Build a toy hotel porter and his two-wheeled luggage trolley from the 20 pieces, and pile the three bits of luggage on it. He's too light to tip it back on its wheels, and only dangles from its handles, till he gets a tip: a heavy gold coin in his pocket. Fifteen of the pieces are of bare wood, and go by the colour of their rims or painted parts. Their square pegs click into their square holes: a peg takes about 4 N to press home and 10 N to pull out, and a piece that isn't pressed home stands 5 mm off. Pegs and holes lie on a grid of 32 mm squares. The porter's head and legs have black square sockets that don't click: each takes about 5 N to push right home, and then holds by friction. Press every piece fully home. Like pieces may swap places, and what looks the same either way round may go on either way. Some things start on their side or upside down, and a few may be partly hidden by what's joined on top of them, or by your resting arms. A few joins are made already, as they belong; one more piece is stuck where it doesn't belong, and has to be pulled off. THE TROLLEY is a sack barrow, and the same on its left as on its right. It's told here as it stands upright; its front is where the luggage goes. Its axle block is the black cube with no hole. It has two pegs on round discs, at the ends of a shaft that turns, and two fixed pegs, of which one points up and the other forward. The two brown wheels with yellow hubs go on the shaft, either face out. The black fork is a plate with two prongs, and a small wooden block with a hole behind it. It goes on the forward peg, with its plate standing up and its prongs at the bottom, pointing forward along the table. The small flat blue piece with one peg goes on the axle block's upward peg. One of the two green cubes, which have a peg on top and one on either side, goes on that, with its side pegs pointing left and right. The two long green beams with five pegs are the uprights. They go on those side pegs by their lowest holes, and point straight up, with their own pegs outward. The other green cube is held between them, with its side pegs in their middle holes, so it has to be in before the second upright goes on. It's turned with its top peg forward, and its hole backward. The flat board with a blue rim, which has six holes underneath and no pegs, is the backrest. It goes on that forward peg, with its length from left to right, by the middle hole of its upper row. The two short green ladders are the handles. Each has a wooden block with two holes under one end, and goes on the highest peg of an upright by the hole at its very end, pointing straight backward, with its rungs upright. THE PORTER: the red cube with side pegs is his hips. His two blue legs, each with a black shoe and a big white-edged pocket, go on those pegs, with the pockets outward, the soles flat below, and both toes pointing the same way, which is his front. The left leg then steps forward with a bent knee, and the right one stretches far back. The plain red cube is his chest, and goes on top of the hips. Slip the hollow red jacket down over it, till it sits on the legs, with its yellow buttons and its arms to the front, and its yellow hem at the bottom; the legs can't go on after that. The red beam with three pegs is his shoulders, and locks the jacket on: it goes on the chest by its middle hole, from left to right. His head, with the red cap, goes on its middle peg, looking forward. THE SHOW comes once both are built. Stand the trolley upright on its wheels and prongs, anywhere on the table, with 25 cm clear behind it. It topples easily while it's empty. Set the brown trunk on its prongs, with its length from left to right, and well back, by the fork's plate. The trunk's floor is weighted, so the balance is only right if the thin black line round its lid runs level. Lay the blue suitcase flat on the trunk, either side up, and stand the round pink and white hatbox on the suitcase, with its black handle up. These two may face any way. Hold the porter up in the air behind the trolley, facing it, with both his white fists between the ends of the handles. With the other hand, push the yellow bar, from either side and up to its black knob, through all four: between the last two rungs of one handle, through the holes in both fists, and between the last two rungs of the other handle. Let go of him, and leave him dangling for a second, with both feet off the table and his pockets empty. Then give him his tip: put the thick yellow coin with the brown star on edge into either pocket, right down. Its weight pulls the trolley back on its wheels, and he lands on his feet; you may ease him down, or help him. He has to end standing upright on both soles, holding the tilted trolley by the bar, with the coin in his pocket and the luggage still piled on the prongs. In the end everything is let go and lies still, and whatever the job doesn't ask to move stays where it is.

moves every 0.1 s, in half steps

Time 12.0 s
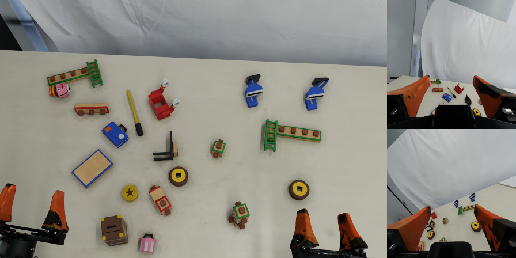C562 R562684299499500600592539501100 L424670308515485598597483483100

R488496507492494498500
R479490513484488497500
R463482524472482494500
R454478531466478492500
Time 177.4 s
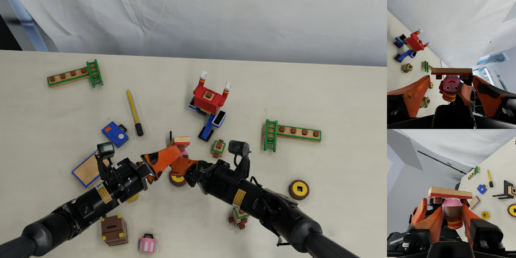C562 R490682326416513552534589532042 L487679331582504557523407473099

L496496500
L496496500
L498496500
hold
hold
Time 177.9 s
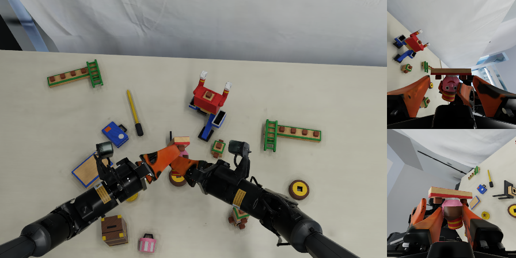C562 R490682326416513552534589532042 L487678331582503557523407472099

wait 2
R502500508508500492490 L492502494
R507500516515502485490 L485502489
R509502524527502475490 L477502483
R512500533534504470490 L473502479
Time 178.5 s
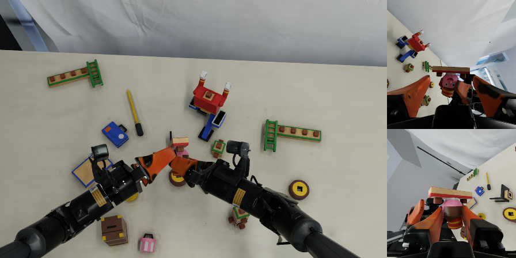C562 R491683327416516553540583539042 L484678330582504557524407472099

R516498539538506466490 L481500485
R516500541538506464490 L491500490
R516502543538506462490
R516502541538504462490
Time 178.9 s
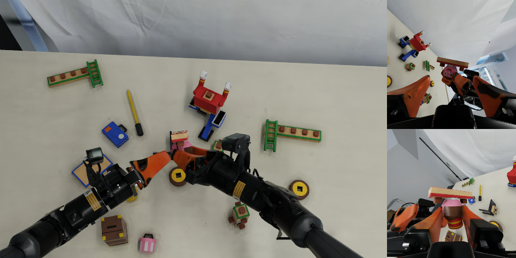C562 R493683332420519557555564554042 L482678328582504557524407472099

R516504541536504462490
R516508541536504460490
R516510543534502460490
R518510545534502458490
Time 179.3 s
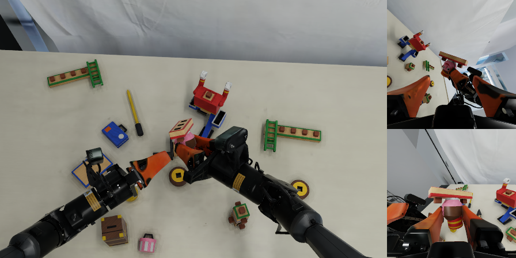C562 R495683337425523562565540565042 L482678328582503557523407472099

R518508543532502458490
R516510543532502458490
R516510543532502458490
R518510543532500458490
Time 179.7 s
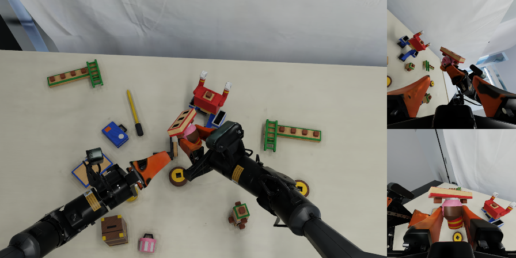C562 R497684343429527565570512571042 L482678328582503557523407472099

R518510543530500458490
R518508541530500456490
R518510541530500456490
R518510541528500456490
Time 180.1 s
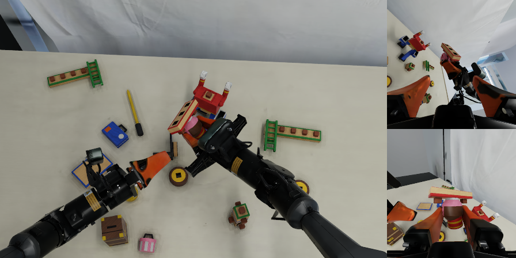C562 R499684348434531569568483572042 L482678328582503557523407472099

R516510539528498456490
R514508539526498457490
R514508539526496455490
R514508539526496455490
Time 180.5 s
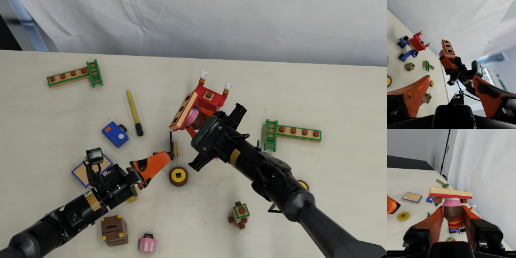C562 R501685353440535572558458569042 L482678328582503557523407472099

R514510537526496455490
R516510537526496455490
R516508537524496455490
R514506537522496457490
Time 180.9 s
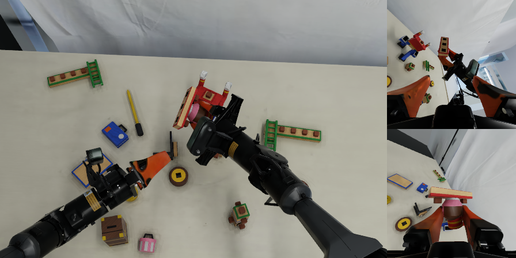C562 R503685358446538575541435563042 L482678328582503557523407472099

R514506537522496457490
R512508535522494455490
R512508535522494453490
R512506535520496455490
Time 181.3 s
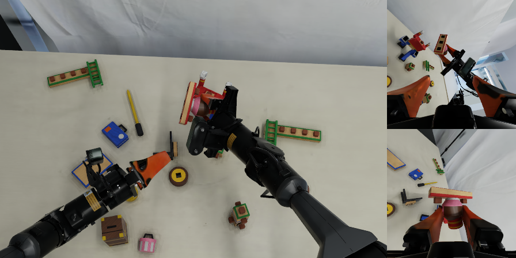C562 R505686363452541577519419555042 L482678328582503557523407472099

R514506535520496455490
R512506533520496455490
R514506533518496455490
R516504535518496455490
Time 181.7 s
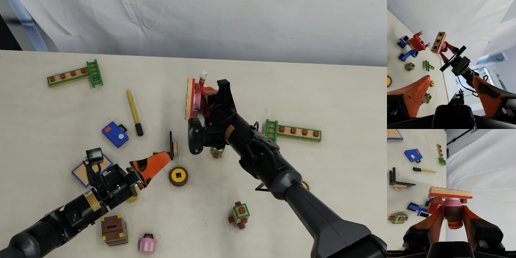C562 R507686368459544580494411546042 L482678328582503557523407472099

R514506531516496455490
R510508530516494455490
R509508528516494453490
R507508528517492451490
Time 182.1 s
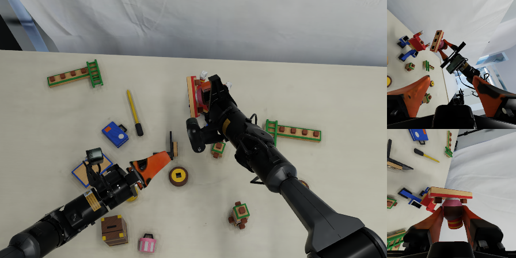C562 R509686371466547581469412537042 L482678328582503557523407472099

R510506530516492453490
R510504530516494455490
R510504530514494455490
R510504530514494453490
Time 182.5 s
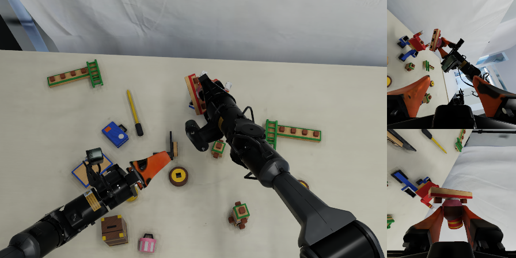C562 R509686375472547583446421527042 L482678328582503557523407472099

R510504530513492449490
R510506530511492451490
R507506528509492451490
R507506526510494453490
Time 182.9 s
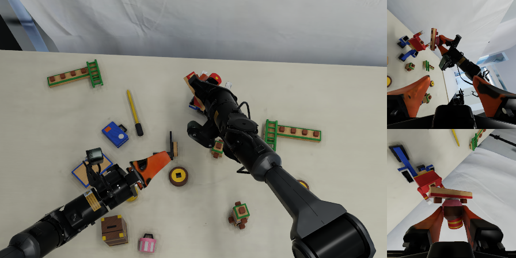C562 R509687379479548585424437516042 L482678328582503557523407472099

R505508524508494454490
R505508524507494452490
R503508524507492450490
R503510524507492452490
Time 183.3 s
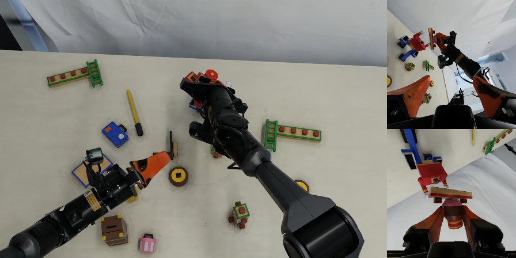C562 R508688382485549586409459508042 L482678328582503557523407472099

R501510522505492452490
R501510522505492450490
R499510520505490448490
R497512518503492450490
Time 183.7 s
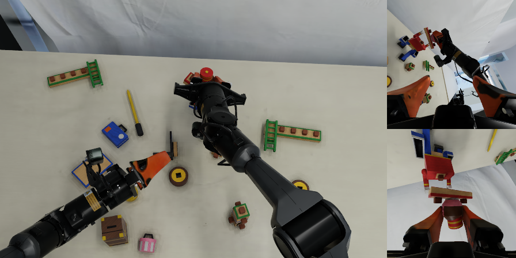C562 R507689385492550586401484500042 L482678328582503557523407472099

R499520518504492456490
R505526518502494464490
R507522514503498474490
R511518511501502484490
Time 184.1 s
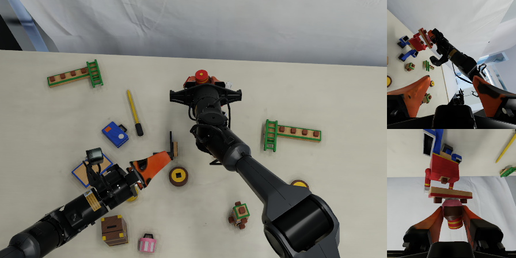C562 R505694386495551586400501494042 L482678328582503557523407472099

R513512511502504492490
R513510511502504496490
R515514511
R515516511
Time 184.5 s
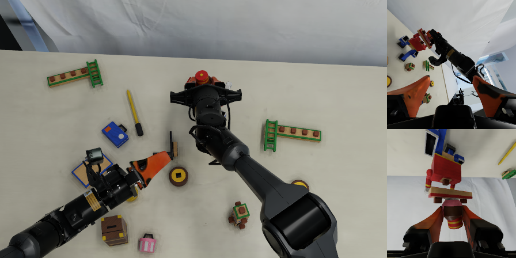C562 R506695387496550586400504494042 L482678328582503557523407472099

R517520511
R519520509
R516516507
R512512505
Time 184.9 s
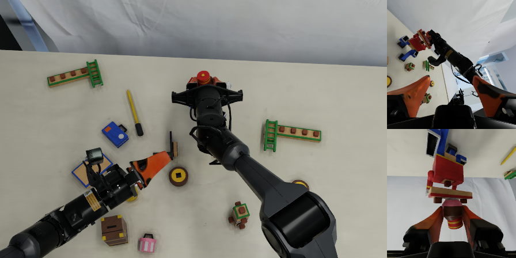C562 R507696387497550587400504494042 L482678328582503557523407472099

R510510505
R510510505
R510510505
R510508503
R508504502
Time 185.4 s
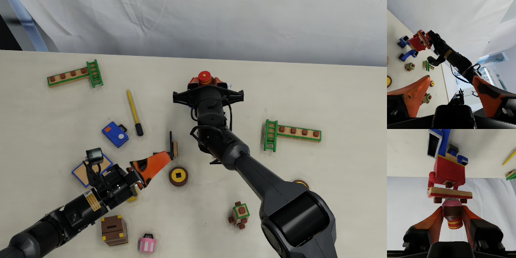C562 R507697388498550586400504495042 L482678328582503557523407472099

R504502502
hold
hold
hold
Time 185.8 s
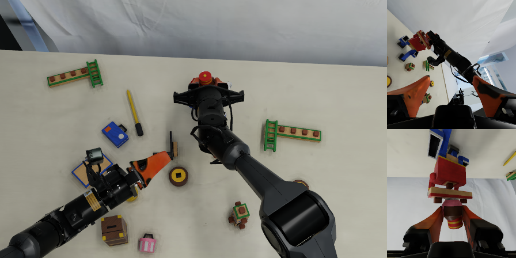C562 R508698388498550586400505495042 L482678328582503557523407472099

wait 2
R504502500
R508506502500496500490
R508506502
R506506500
R502504498
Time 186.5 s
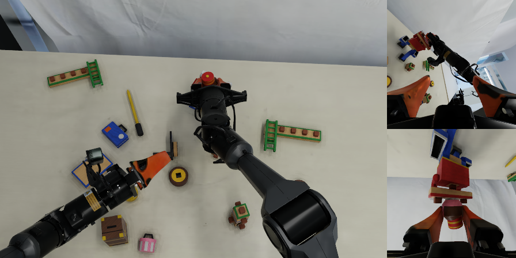C562 R509699388498551586400505494042 L482678328582503557523407472099

hold
hold
hold
hold
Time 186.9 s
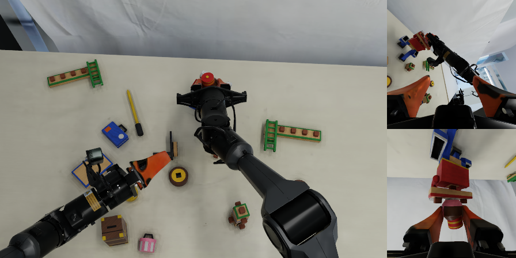C562 R509699388497551586400505494042 L482678328582503557523407472099

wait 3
R498496498
R496496498
R496496498
R494498498
R494500498
R494500498
R494502498
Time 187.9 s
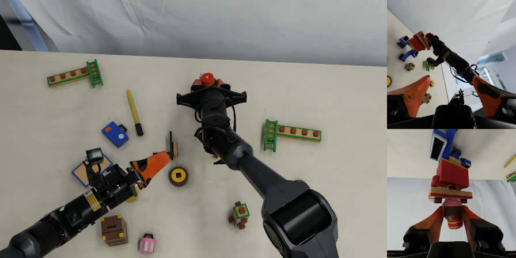C562 R509699388497551586400505494042 L482678328582503557523407472099

R494506498
R494504498
R494504498
R494504498
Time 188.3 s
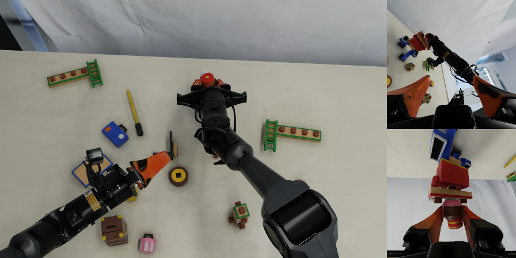C562 R509699388497550586400505494042 L482678328582503557523407472099

R494504498
R494504498
R494504498
R494504498
R496504498
R496504500
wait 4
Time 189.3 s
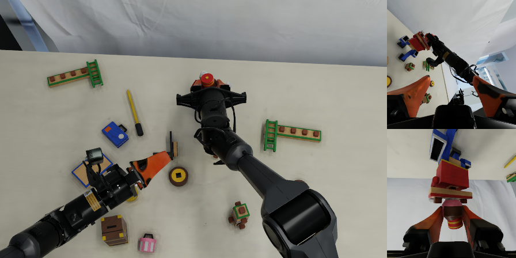C562 R509700388497550586400505494042 L482678328582503557523407472099

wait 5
R498500500
R498502500
hold
hold
hold
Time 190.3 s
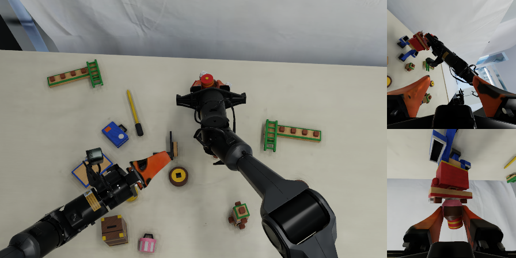C562 R509701388497551586400505494042 L482678328582503557523407472099

hold
hold
R502530496496500496490
R505560490492500494490
R505556490492500494490
